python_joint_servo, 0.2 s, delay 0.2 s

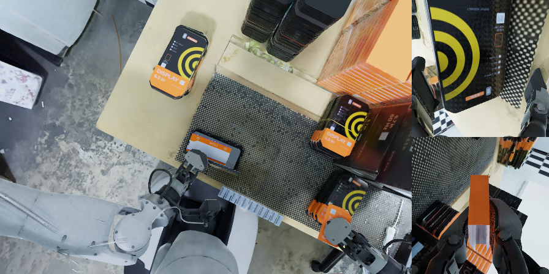R joints -58 16 7 -124 -148 31 -12, 216 -238 166, 36 80 -48, 0 52 85, 14. L joints 41 -39 28 -124 116 23 -58, 240 102 56, 69 -36 -63, -66 4 -75, 100. Camera 337 107 708, -2 -1 -100, 30 -95 0
right.servo_j([-1.013, 0.271, 0.130, -2.167, -2.589, 0.539, -0.204])
right.gripper.move(0.014)
left.servo_j([0.711, -0.683, 0.494, -2.163, 2.033, 0.399, -1.015])
left.gripper.move(0.100)

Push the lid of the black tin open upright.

right.gripper.move(0.010)
left.servo_j([0.589, -0.680, 0.362, -2.292, 1.562, 0.174, -1.049])
